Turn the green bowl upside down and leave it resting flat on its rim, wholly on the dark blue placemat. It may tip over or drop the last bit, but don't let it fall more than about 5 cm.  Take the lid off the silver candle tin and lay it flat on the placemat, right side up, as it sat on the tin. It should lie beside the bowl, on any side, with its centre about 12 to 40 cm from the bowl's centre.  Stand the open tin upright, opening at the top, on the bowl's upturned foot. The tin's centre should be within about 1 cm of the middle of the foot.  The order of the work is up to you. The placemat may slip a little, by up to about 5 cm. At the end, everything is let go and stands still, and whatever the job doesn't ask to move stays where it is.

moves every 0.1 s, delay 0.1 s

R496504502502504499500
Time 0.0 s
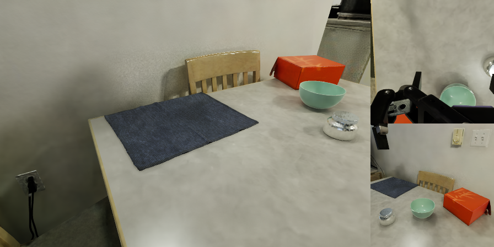C531 R669496385513599506416515448087e678416262

R492509505505508498500
R485516508508514497500
R481521510511518496500
R479525511513521495500
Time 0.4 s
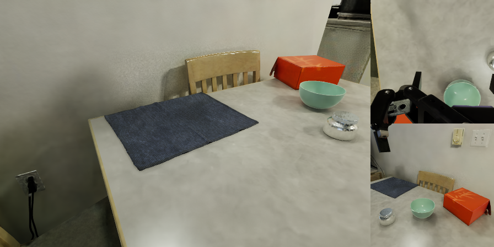C531 R664500387516598512410519461087e677415263

R479526512514523494500
R480526512514524494500
R481526513514524494500
R482526514515524495500
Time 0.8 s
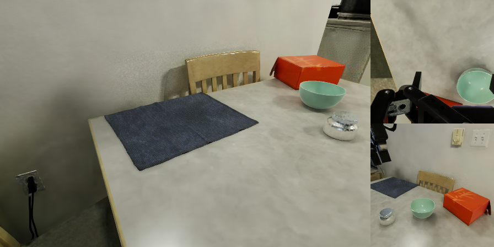C531 R656507390525595521405528485087e673415266

R482526515515525495500
R482526516515525495500
R482526516515525495500
R481526517515524495500
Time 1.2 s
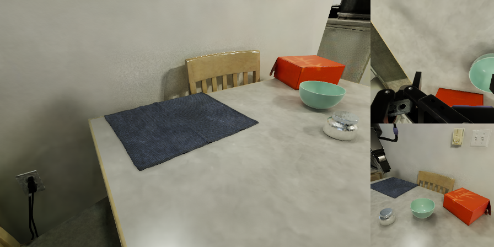C531 R649516393536589527407533513087e669415272

R480525518515524495500
R479524521515525495500
R479523522515525495500
R480523522514526494500
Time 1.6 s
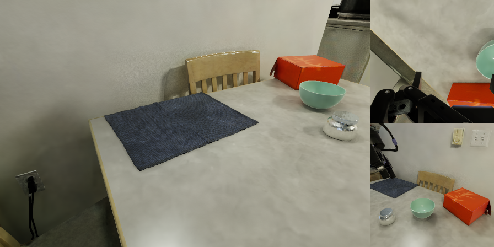C531 R643523396544584531413533536087e664417280

R479523522514526494500
R477524521514525494500
R475524521514525494500
R475524521515525493500
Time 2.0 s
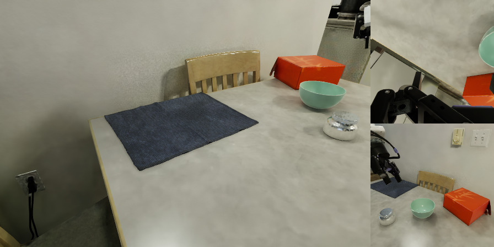C531 R636531400557577529428529563087e657421295

R475524521515525493500
R475524522515525493500
R475525522515525494500
R474525522515525494500
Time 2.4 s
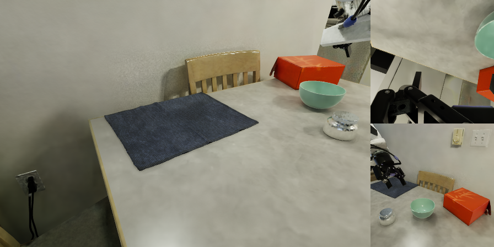C531 R630538403566571526444523579087e650428306

R475525522515526493500
R475524522515526493500
R474525522515526493500
R474526520514526494500
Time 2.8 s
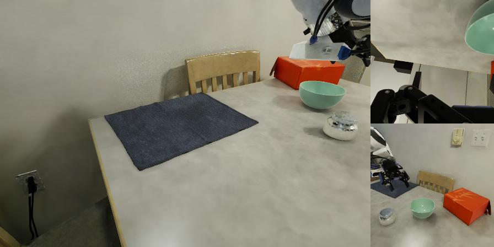C531 R623546408576563519468510594087e638441318

R473527518514526494500
R472527517514527495500
R472526515513526495500
R477520512509521497500
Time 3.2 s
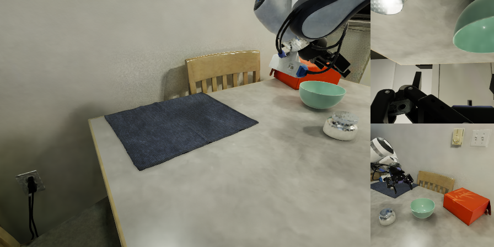C531 R617552412581557511488499599087e630455325

R480518511508518497500
R482515509507516498500
R484512508507515498500
R485511506506514499500
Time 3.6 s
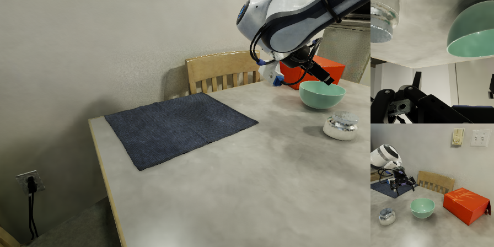C531 R613557415584554504501491600087e623470329

R487508504504511499500
R488508503504510499500
R489507502503509500500
R489507502504509500500
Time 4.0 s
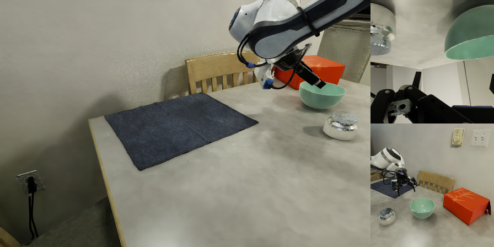C531 R610559416585552500508486599087e620481330

R489507501504510500500
R491506500503508500500
R492506500502506501500
R494505499500504501500e497542499
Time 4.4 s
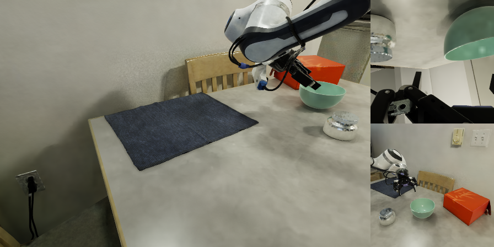C531 R609561417586551497515482597087e618493330

R496502498499503501500
R496499498e499521499
R496499497e500513500
R495497500e501507500
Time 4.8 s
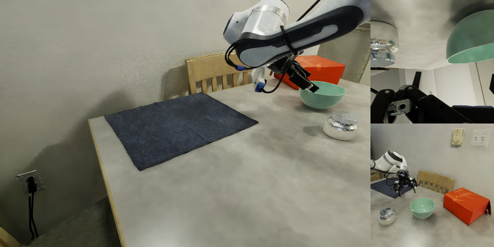C531 R609563416586551493518483597087e618500330

R495494503e502501502
R497493504e504496503
R501494505e505492505
R504495504e506489506
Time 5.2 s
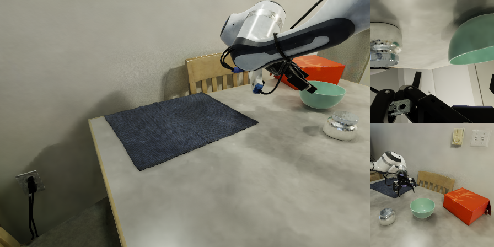C531 R606562416586551495515483597087e617504329

R505497503e506487506
R504498502e505487505
R502500501e504487505
Re503487504
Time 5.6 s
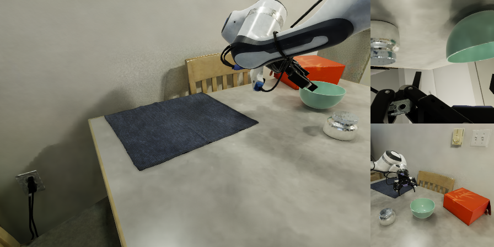C531 R608561416585552494517483597087e617504329

Re503488504
Re503488503
Re503488504
Re503488504
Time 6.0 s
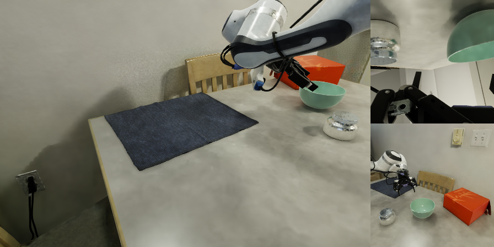C531 R607561416586551494517483597087e617504329

Re504487505
Re504487505
Re504487505
Re504487505
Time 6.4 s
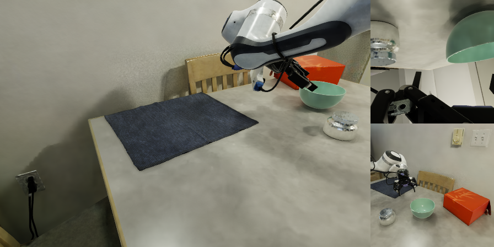C531 R607561417585552495517482597087e617503329

Re504487504
R507503500500500500491e488470490
R512505498500500501491e484457486
R522509494499501500492
R531511488499502500480e483441480
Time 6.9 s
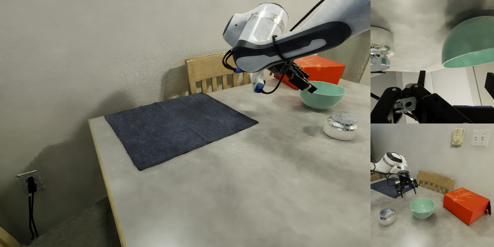C531 R610565419585553497515483597078e615499328

R538514485500503499480
R533512484500503499480
R531512484500502499471
R527512485501501499480
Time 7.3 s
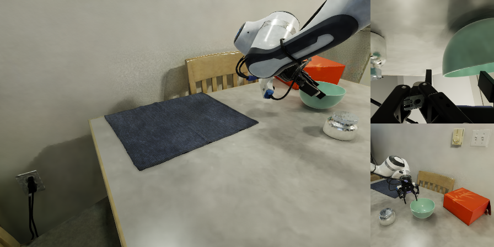C531 R620572418585553494517484597051e613490325

R522509487501501499483
R518505488501500498493
R511499491501500498460
R505495492502500498461
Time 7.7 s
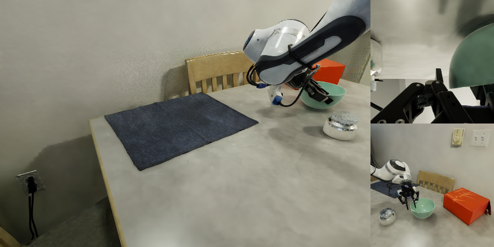C531 R626576416585553493517485597032e612486324

R501493494502500499463
R499493495502500499473
R499493495502500499482
R498494496502499499491
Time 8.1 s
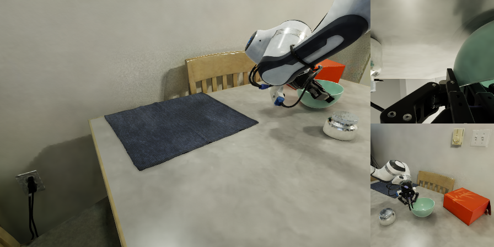C531 R626575416585553494517484597007e612485323

R498495496501499499493
R498497496500500499493
R499498497500500500493
hold
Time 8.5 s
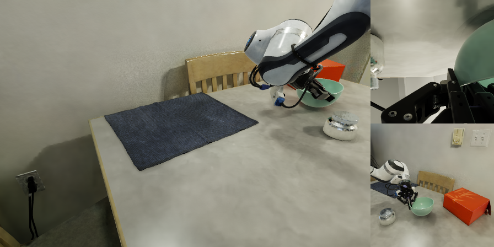C531 R626574415585552495516483597007e611483322

hold
hold
hold
R500492502500501503493
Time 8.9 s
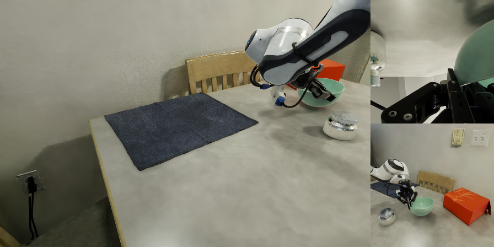C531 R626573415585552495517483597007e612480322

R500483502499501506493
R499475501498501513493
R499471500497501520493
R499469497496501525493
R499470493494502528493
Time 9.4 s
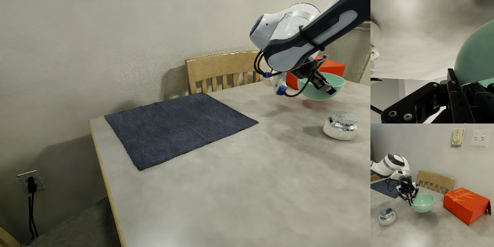C531 R626565417576565495519484597007e616469321

R499475490494502525493
R498480490494502522493
R498491490495501515493
R497499492496500510493
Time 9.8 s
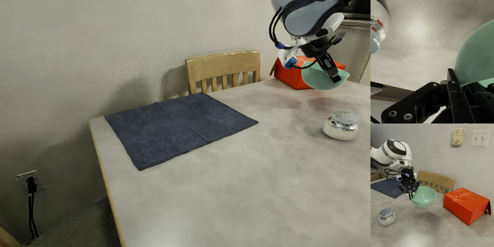C531 R626557416563577492523491597007e621457319

R497505494497500506493
R497507496497499504493
R498506498497500503493
R498505499498500503493
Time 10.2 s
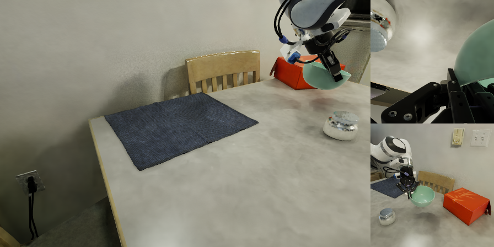C531 R625558415561579491523493597007e623455319

R499503501498500503493
R500501502
R502500502
R502499502
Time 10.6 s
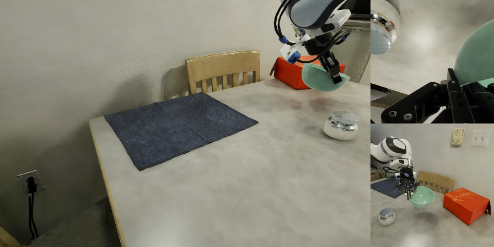C531 R625559415559580490524495597007e623455319

R501499502
hold
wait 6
R489498498500500504493
R480496495499500508493
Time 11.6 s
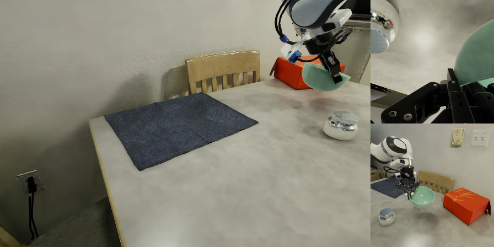C531 R625559415559580490524495597007e623454319

R467492491498500514493
R459488487497500519493
R463488487497500518493
R462487485497501519493
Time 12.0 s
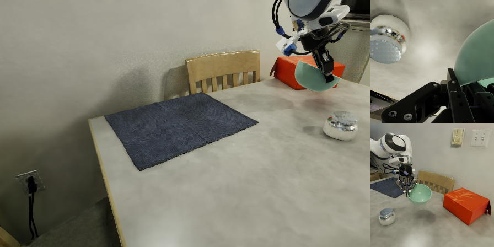C531 R614557413547588489524500597007e624452318

R462489483496501520493
R467492483496501519493
R465492481496501520493
R462491480496501521493
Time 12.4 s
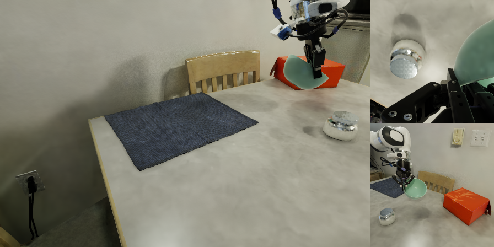C531 R603553411530594486524506597007e627448317

R466492481496501519493
R464491480496501520493
R462491479496501521493
R467493481496501518493
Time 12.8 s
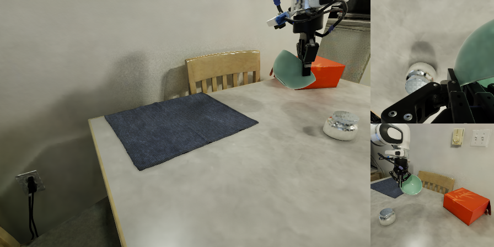C531 R590551408510598484522514597007e630445316

R466493480496501519493
R462494479495501521493
R468495481496501518493
R466495481496501519493
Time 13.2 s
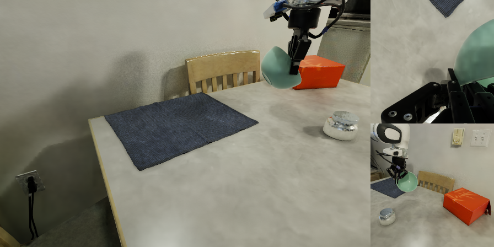C531 R579549404491598480519521596007e632442315

R463496480496501520493
R469497481496501518493
R468498480496501519493
R465498480496501520493
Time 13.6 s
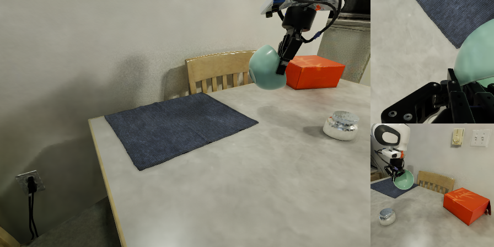C531 R566548401470593477514528595007e634442316

R471498481496501517493
R468499481496501518493
R465500480496501520493
R471501482496501517493
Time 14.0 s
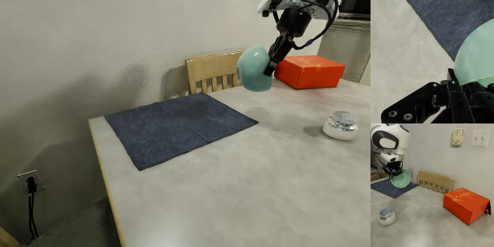C531 R554547397452584475508533594007e635442317

R469504482496501518493
R465506483495501519493
R470507486496501516493
R468510486496501517493
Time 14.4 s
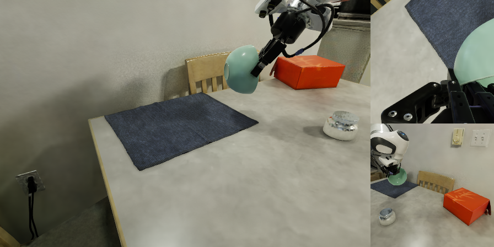C531 R545547393439574473502536593007e636443318

R464512485496501519493
R470511487496501516493
R467512486495501517493
R463511487495501519493
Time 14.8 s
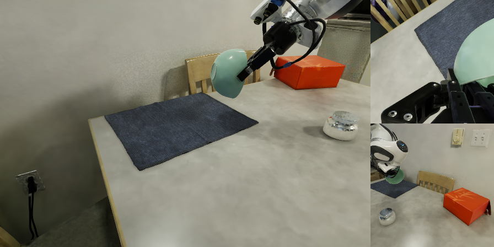C531 R536549390426561471496538592007e635446321

R467509489496501517493
R464510490495501518493
R460511490495501520493
R466509492495500517493
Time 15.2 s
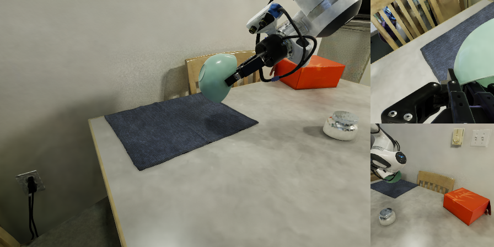C531 R525550387416546471490539592007e635451325

R470519492495500518493
R473526493494500519493
R480536495494500518493
R487544497494500517493
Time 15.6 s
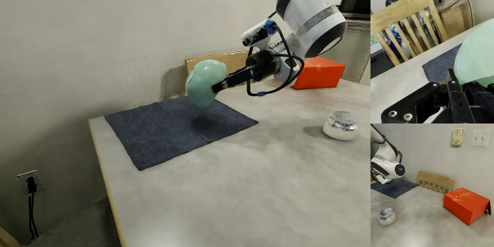C531 R518556384409531471484538591007e633460331

R492539500495499513493
R494530501496499510493
R494518501496499506493
R493509500497500504493
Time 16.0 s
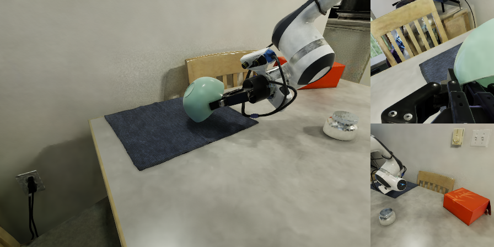C531 R517568385407521470480538590007e633471336

R493506498497500503493
R494506496497499502493
R495506495497499502515
R496505495496499502515
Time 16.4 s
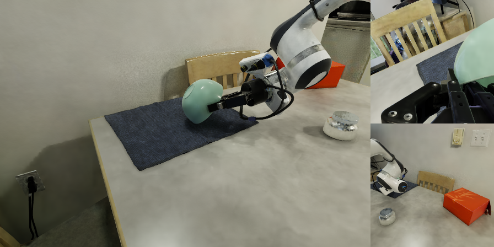C531 R517569385407520471480538590007e633474337

R497504494496499501515
R497504494496499501506
R498504494496499501500
R498504494496499501500
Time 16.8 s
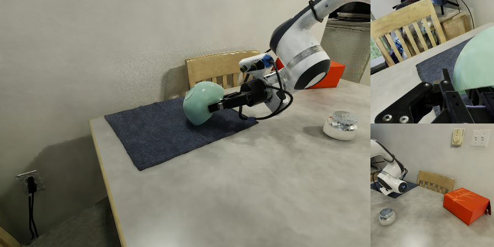C531 R516569385407519470479538590022e633475337

R498504494496499501500
R499503497
R500502499
hold
